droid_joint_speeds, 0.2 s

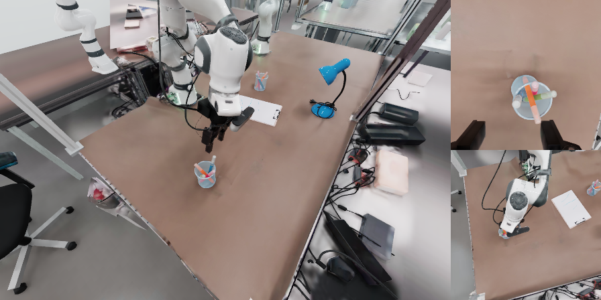R joints -8 15 -21 -108 -8 124 -29, 536 -323 210, -7 -19 -98, 12 -98 18, 63. Camera 820 -624 699, -38 49 -78, 79 61 0

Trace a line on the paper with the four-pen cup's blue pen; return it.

[0.00, 0.00, 0.01, 0.02, 0.01, -0.03, -0.03, 0.00]
